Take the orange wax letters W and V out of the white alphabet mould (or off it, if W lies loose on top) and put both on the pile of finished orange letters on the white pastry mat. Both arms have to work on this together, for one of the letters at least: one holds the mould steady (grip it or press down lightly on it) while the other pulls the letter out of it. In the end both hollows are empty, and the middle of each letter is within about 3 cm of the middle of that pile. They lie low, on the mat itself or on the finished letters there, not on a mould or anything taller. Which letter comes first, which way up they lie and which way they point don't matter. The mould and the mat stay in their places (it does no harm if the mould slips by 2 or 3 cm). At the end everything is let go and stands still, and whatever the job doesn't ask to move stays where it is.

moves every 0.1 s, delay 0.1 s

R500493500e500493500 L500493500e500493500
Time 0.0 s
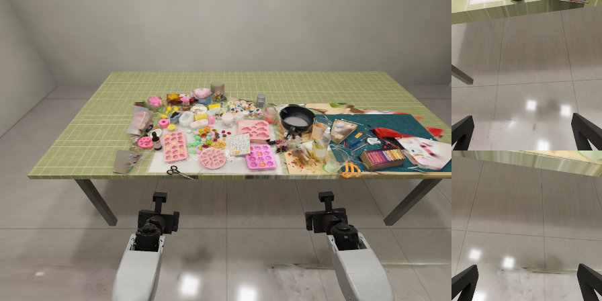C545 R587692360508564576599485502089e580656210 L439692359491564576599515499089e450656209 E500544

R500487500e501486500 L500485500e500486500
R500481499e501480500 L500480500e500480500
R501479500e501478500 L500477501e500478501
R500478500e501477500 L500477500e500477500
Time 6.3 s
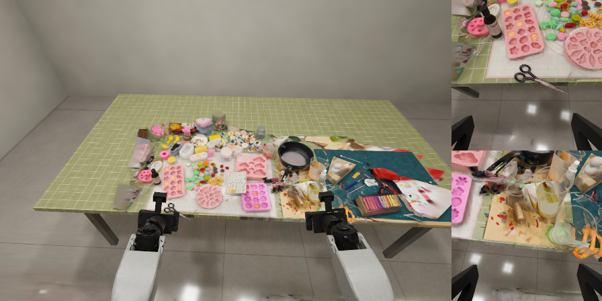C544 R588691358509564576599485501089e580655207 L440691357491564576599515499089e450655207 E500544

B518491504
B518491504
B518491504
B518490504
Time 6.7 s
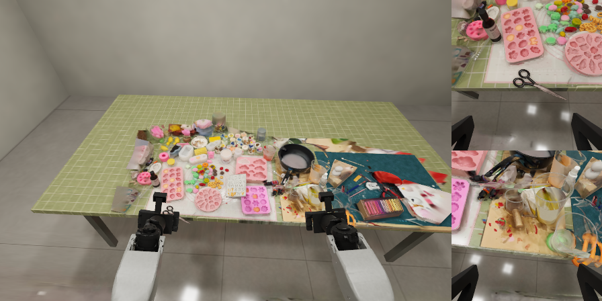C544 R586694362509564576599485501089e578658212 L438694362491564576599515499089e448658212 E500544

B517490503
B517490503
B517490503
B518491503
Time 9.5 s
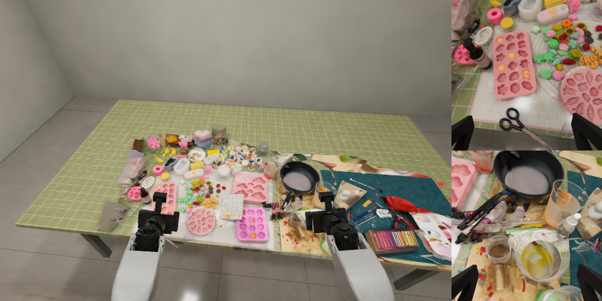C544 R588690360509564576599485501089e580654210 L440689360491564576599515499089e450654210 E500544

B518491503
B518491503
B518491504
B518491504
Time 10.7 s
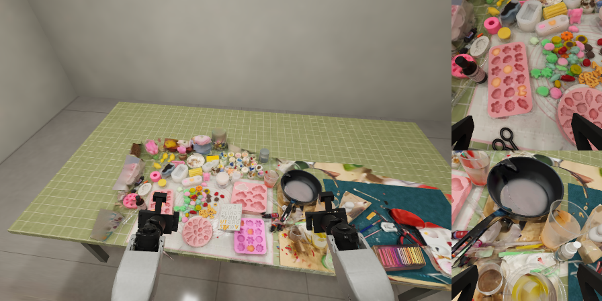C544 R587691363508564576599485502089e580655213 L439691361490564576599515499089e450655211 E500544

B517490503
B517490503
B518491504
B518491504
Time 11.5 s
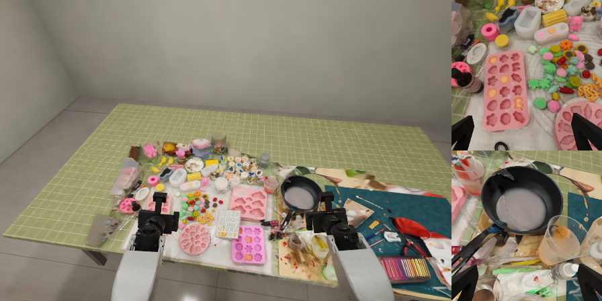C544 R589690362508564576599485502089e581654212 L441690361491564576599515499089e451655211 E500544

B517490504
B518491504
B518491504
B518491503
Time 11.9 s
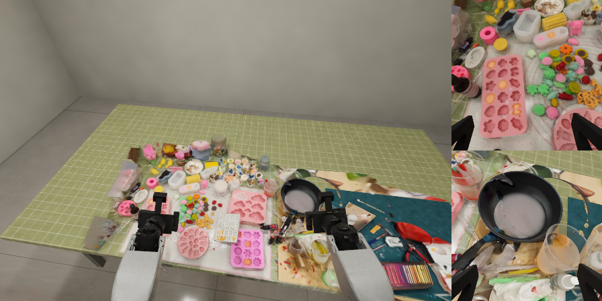C545 R589693361508564576599485502089e582657210 L441692359491564576599515499089e452657209 E500544

B518490503
B517490503
B513493503
B508495502
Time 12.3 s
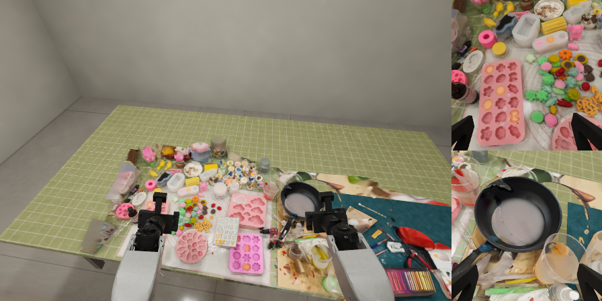C544 R590687364509564576599485501089e582651213 L442687363491564576599515499089e452651212 E500544

B504497501
hold
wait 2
L504500500e499499500
L517504500501501497500e497498499
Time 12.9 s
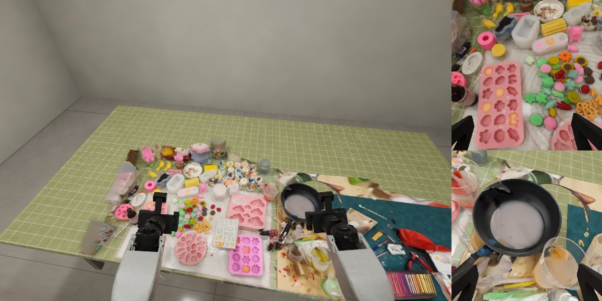C544 R585687361508564576599485501089e577651210 L436687360491564576599515499089e447651210 E500544

L534509500501502493500e495498499
L550517497500502490500e493498498
L556523492499501490500e491498498
L557529485497500489500e488497497
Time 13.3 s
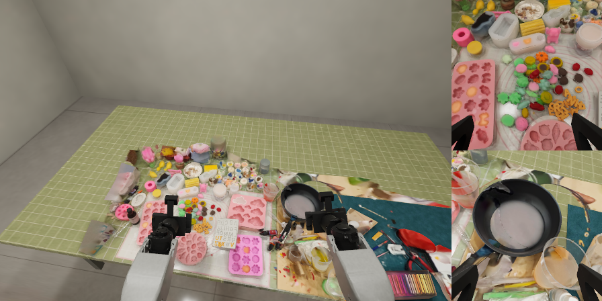C544 R585687361508564576599485501089e577651210 L452692359498564577600505498089e445651209 E500544

L554533478495499489500e487497497
L548536472493498490500e487497497
L541536469491497492500e488497497
L532533469491497493500e489497498
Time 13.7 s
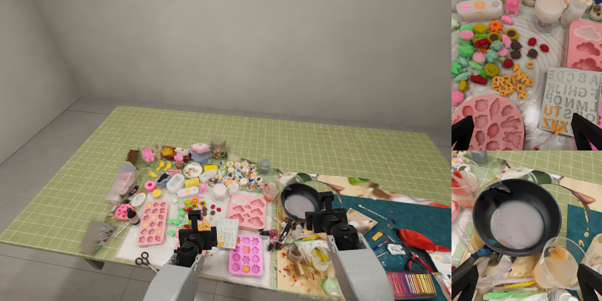C544 R585687361508564576599485501089e577651210 L475706349508570571599488501089e441651207 E500544

L522526474493497495500e491497498
L510516484495498498500e493498499
L501506494e497498500
L498499500
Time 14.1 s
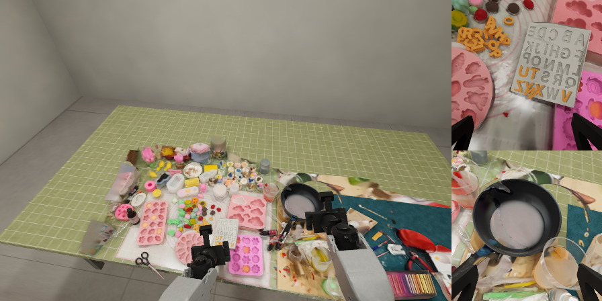C544 R585687361508564576599485501089e577651210 L485715340511575565598482505089e439650206 E500544

L499498501
L499498501
L498498501
L498498501
L499499501
hold
L500498501
hold
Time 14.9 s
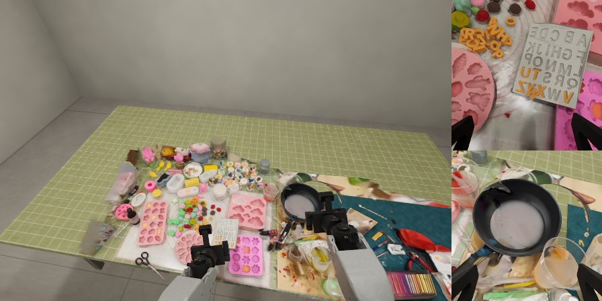C544 R585687361508564576599485501089e577651210 L484715340510575565598482505089e438650207 E500544

hold
L500500500500500500460
L500501501500500500460
L500503503501502500460
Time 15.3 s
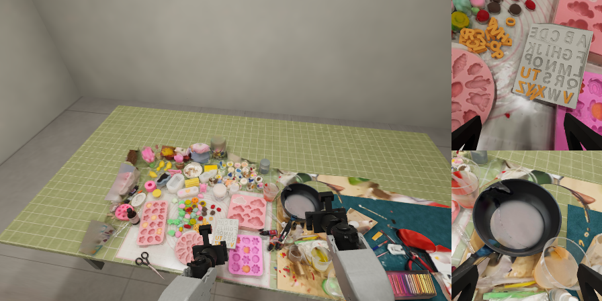C544 R585687361508564576599485501089e577651210 L484715340510576565598482505065e438650207 E500544

L500504504501503500473
L499505505502510500489
L501506505503516500500
L497506506504519501500
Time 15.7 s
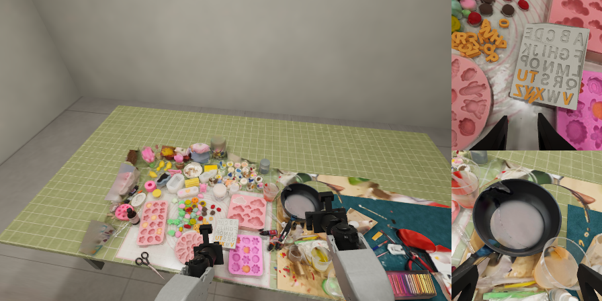C544 R585687361508564576599485501089e577651210 L486717341517574565598481495027e434649209 E500544

L492506507505518502500
L492504509505518502500
L495504508504518501500
L497505507504519501500
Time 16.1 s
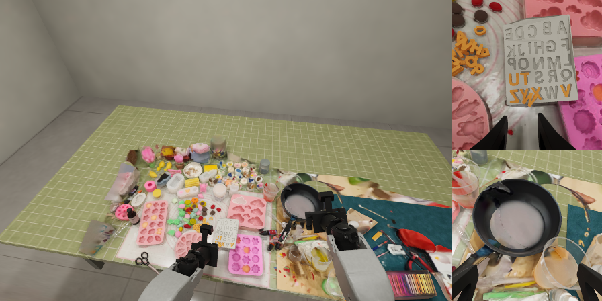C544 R585687361508564576599485501089e577651210 L485720343534570563593483468027e422646217 E500544

L496504508505518501500
L495502506503511501500
L495502506502510501500
L501503504503514500500
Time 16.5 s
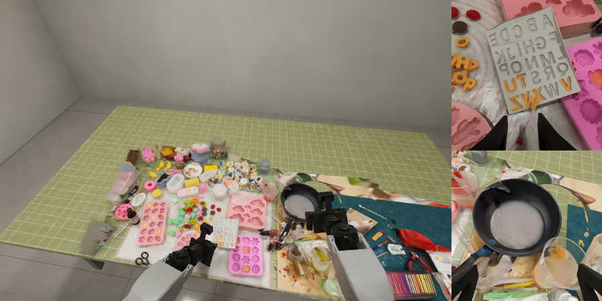C544 R585687361508564576599485501089e577651210 L484722346546568558585486449027e415642224 E500544

L501504502502512500500
L497501506502508501500
L498501503502509500500
L499501502502506500500
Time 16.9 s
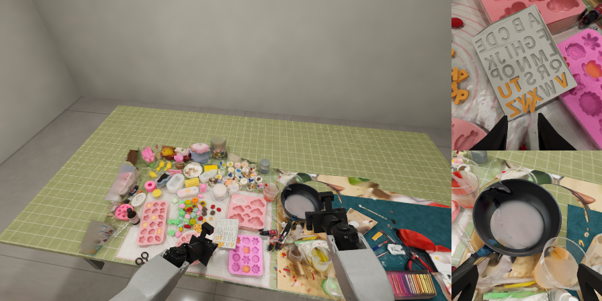C544 R585687361508564576599485501089e577651210 L485723346555566552576488436027e413640229 E500544

hold
hold
L501500498
L501500498
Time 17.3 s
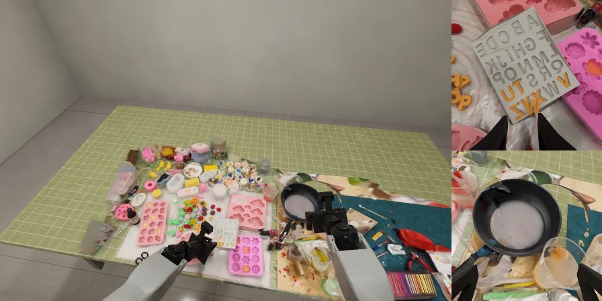C544 R585687361508564576599485501089e577651210 L485723347556565551573489433027e412640231 E500544

L502500498
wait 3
L504499501
L510499502
L511502503
L512503503
L508501504
L504501505
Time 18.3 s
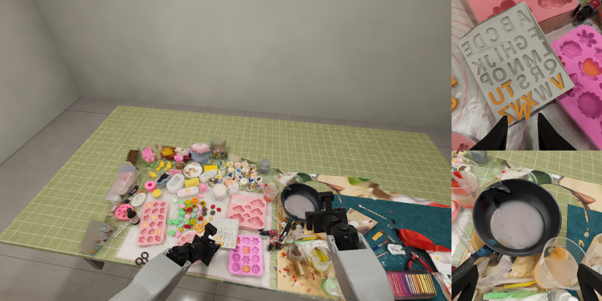C544 R585687361508564576599485501089e577651210 L488726347557566550573488433027e415641232 E500544

L503503504
L502505503
L504504503
L504501503
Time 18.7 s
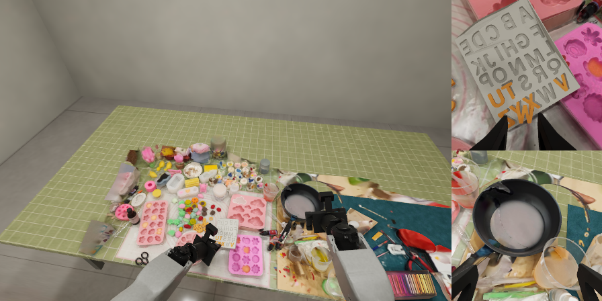C544 R585687361508564576599485501089e577651210 L488728347556566550573489433027e416641233 E500544

L503498503
L501497503
L501497502
L501497502
L501498501
L501498501
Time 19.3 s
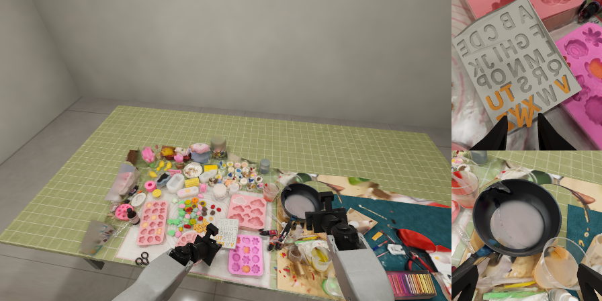C544 R585687361508564576599485501089e577651210 L489728348556566551574489433027e417641233 E500544

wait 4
L501499501
L502499502
L504499502
L504499502
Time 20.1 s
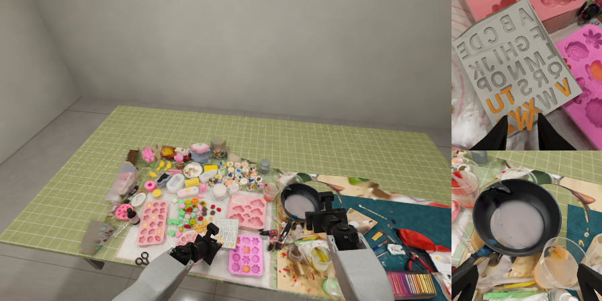C544 R585687361508564576599485501089e577651210 L490728349556565551574489433027e418642234 E500544

L503499501
L502500501
hold
L501501500
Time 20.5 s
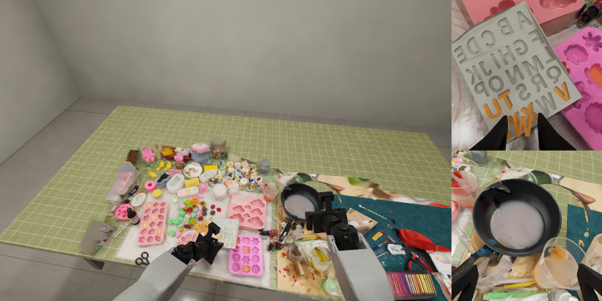C544 R585687361508564576599485501089e577651210 L491728349556565551573489433027e419642235 E500544

L501501500
L501502500
L501502500
L501502500
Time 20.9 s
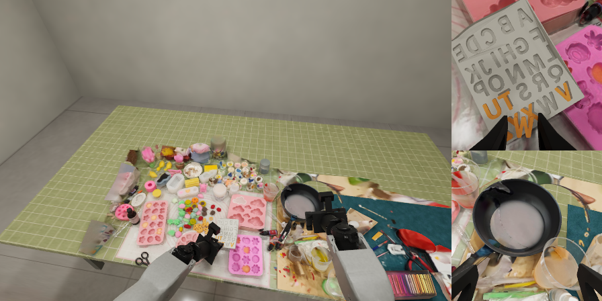C544 R585687361508564576599485501089e577651210 L491729349556565551574489433027e419642235 E500544

hold
hold
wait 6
L501499500500500500495
L501499500500500500495
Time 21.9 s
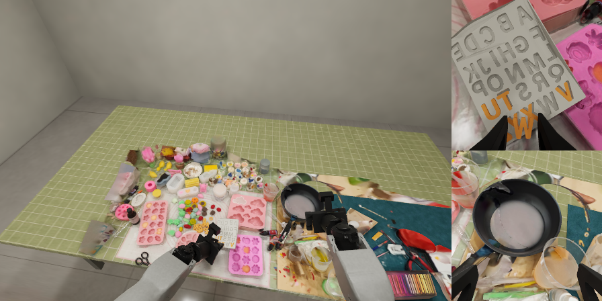C544 R585687361508564576599485501089e577651210 L491730349556565551574489433027e420642235 E500544

L500499500500500500495
L500499500500500500495
L499499500500500500495
L499499500500500500495
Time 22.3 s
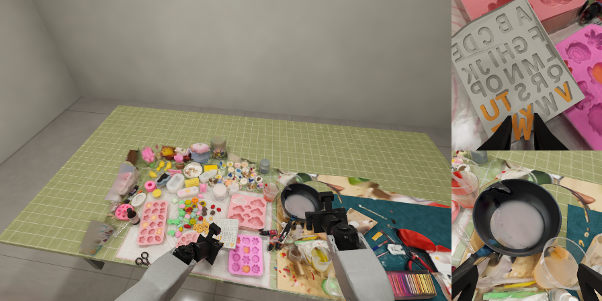C544 R585687361508564576599485501089e577651210 L491730349556565551574489433019e420642235 E500544

L500499500500500500495
L500498500500500500495
L500498500500500500495
L500498500500500500508
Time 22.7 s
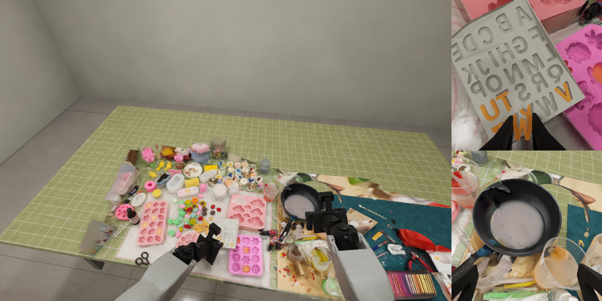C544 R585687361508564576599485501089e577651210 L491730349556565551574489433017e420642235 E500544

hold
hold
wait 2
L496493500
L492488499
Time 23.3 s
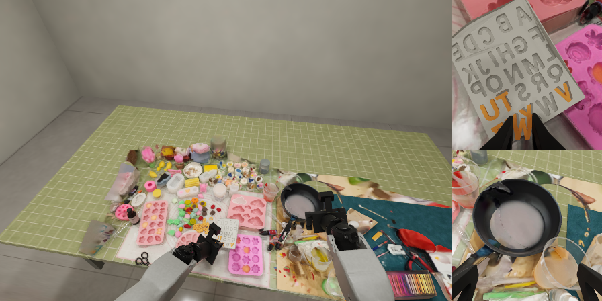C544 R585687361508564576599485501089e577651210 L491730349556565551573489433017e420642235 E500544

L483485502500500502500
L472486506499499504500
L467491515499499505500
L467495523499499506500
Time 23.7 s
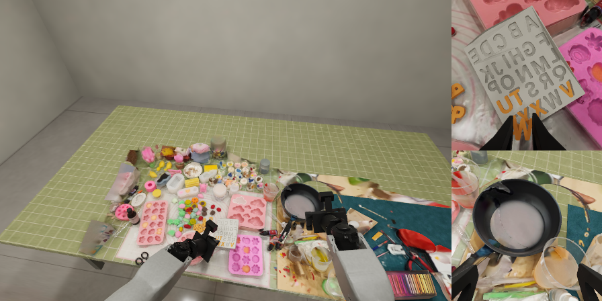C544 R585687361508564576599485501089e577651210 L486725350555567550573491433017e415640235 E500544

L469498528500499507500
L482496520501500504500
L487497521500500503500
L488501521499500504500
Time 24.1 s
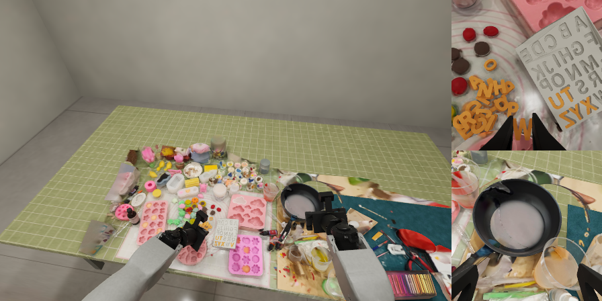C544 R585687361508564576599485501089e577651210 L475724359549571551575496433017e413637241 E500544

L486503522499499505500
L491496522500499504500
L495496517
L498499509
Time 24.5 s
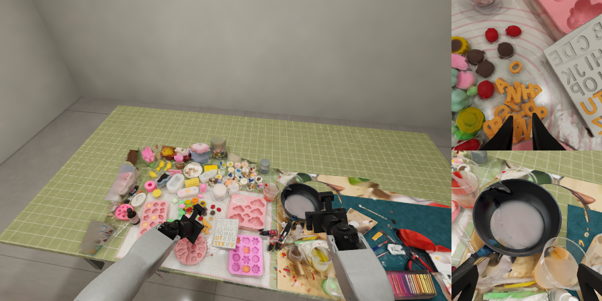C544 R585687361508564576599485501089e577651210 L470724367545574551575499434017e415636246 E500544

L497503506500500502500
L498506504
L498507505499500502500
L499504506
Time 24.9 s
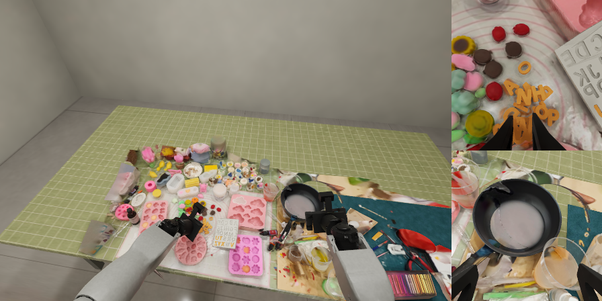C544 R585687361508564576599485501089e577651210 L469727369543575550575501434017e416636249 E500544

L499502508500500502500
L499502507
L500503505
L501501503
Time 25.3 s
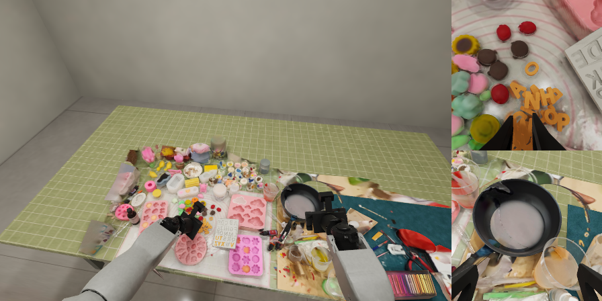C544 R585687361508564576599485501089e577651210 L468728371541576550575502434017e418636252 E500544

hold
hold
hold
L500501500
L500502500
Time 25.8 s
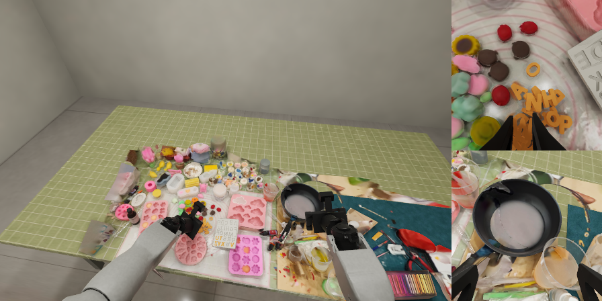C544 R585687361508564576599485501089e577651210 L468729372541576550575502434017e419636252 E500544

L500504500
L501504500
L501504500
L501504499
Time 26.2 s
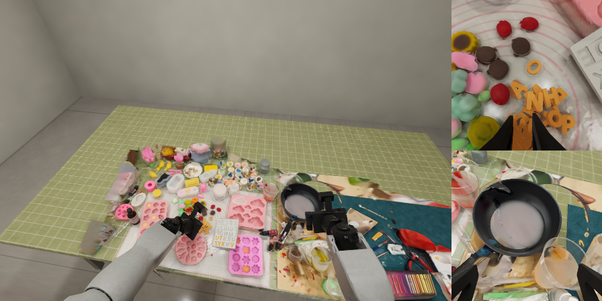C544 R585687361508564576599485501089e577651210 L468731372541576550575502434017e420636253 E500544

L500502499500500501514
L500500500500500500508
L500500500
hold
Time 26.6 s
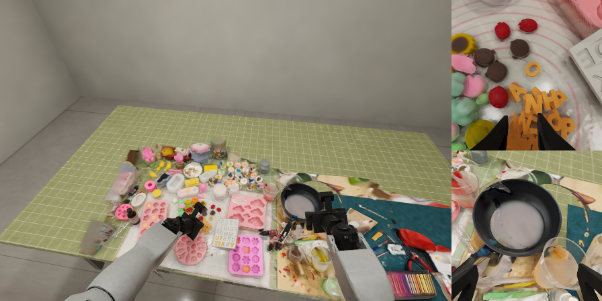C544 R585687361508564576599485501089e577651210 L469731372542576550575502434026e421636253 E500544

hold
hold
hold
R486502501497499503460 L500492500500498499500
R473505501493497505460 L500485500499496499500
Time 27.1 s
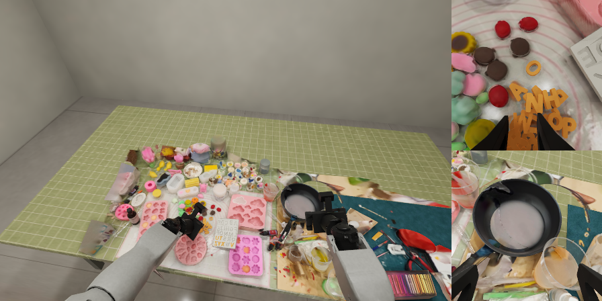C544 R585688360509565576599485501082e577651211 L469731372542576550575502434026e421636253 E500544

R463507502491496507460 L503481497499494498500
R458505505491495509460 L501482493499494498500
R462506504491496508461 L501485490499494498500
R478502503495498504477 L500494491499497499500
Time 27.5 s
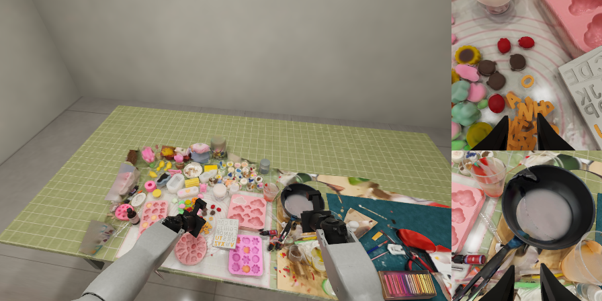C544 R572691360499574567600494508013e574652215 L471724371541575552580499440026e419637249 E500544

R477503503495498505500 L504496489499497499495
R469506501492497507500 L507495487499495498495
R462509501490496508500 L511493484500494497495
R473501504495497505500 L507499486499497499495
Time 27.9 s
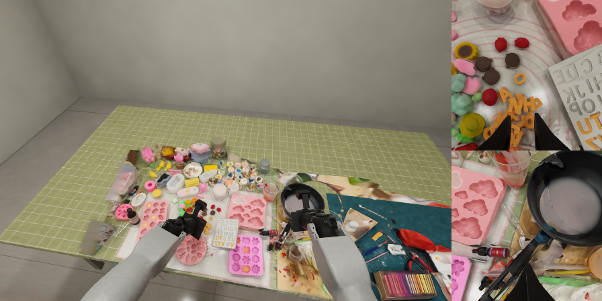C544 R560694360490580560599504512000e572651219 L473721368540574555583496445021e418638244 E500544

R482501504495497503500e550490522 L506501485498497499495
R491504505492498502500 L507499485499495498500
R478506505491496505500 L511494485500494497500
R485500507495497503500e530487527 L509499487499496498500
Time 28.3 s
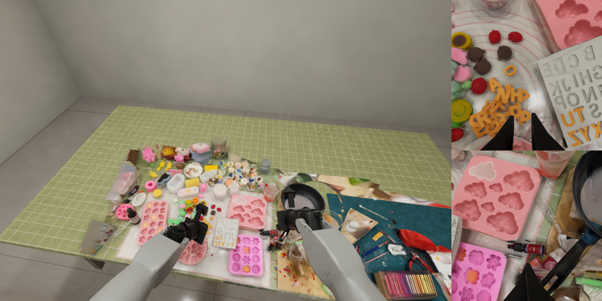C544 R551700359480584551598514516000e589651227 L479723363538573557586494450016e421643239 E500544

R481499507495497504500e516490525 L510501485498496499500
R476503506493497505500 L510499485499495498500
R471507505491497506500 L513496484499495497500
R481502505495498503500e511489524 L509499488499497498500
